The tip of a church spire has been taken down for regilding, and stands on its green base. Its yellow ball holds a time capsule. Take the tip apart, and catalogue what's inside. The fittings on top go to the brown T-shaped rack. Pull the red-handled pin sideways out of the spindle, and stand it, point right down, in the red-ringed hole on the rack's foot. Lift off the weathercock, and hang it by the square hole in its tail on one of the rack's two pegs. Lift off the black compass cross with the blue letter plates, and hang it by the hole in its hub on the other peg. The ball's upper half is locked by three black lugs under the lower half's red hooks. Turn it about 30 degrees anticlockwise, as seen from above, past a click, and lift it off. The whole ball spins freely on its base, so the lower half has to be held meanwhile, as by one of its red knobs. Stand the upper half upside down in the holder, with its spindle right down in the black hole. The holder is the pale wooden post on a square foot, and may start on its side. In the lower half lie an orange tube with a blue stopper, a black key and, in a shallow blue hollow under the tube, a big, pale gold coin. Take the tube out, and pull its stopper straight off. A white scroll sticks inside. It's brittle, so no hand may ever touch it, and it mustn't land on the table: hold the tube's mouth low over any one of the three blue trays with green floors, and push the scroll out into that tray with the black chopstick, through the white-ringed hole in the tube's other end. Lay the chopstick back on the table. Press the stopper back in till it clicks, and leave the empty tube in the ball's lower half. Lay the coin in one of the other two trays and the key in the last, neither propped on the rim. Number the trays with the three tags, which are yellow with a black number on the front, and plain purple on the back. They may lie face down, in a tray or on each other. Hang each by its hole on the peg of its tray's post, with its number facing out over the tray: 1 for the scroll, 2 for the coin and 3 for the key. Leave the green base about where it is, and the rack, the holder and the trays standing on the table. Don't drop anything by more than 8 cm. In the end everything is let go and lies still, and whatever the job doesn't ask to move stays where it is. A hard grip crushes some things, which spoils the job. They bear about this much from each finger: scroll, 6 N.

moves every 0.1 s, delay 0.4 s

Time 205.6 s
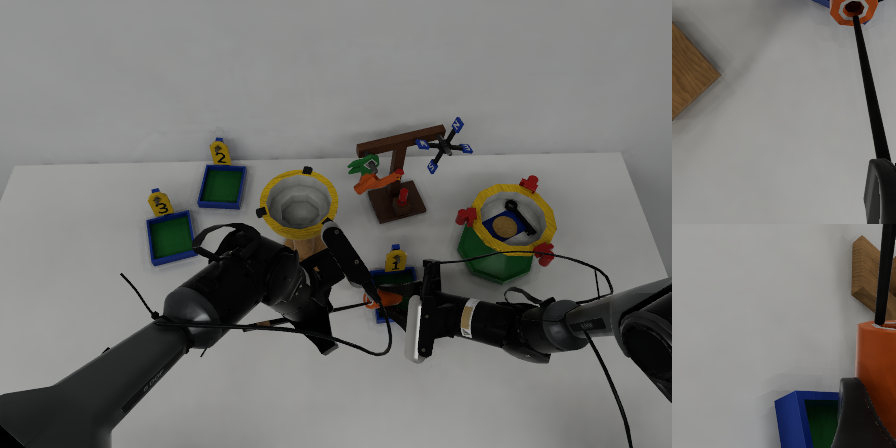C559 R517686323421546541506440580027 L494665308524596516549502413005

R492488497503497504490 L498497500
R492488497503497504490 L493492498502500498496
R494491498502498503490 L490489496503500497496
R496493499 L489487496504500496496
R499498500 L488487495504500496496
R502502502 L493491498503499496496
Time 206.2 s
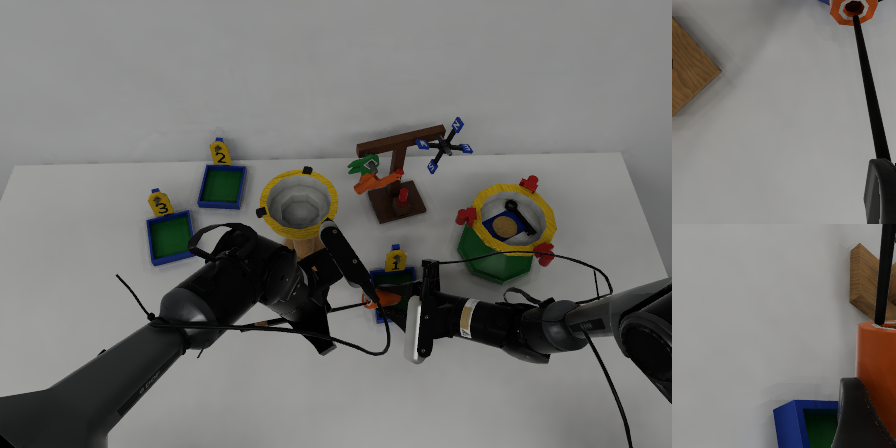C559 R516685323420544540507439579027 L493664308524596516549502413005

R505506503499502497490 L497495500503499497496
R507509504498502497490 L502498502502500498496
R507510503498502497490 L504500503
R507509503498502497490 L503499503
R505509502498502497490 L503499503
